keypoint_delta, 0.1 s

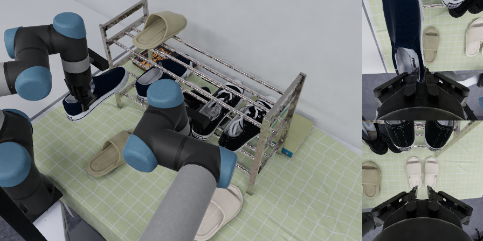R 11 804 496, 16 99 0, 77 -13 -62, 28. L -306 795 709, -8 99 -8, 75 1 -66, 10. Camera 1065, 0 78 63, 100 0 0

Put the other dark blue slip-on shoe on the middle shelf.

R500500500497501503504499497 L506497505494501507509501494
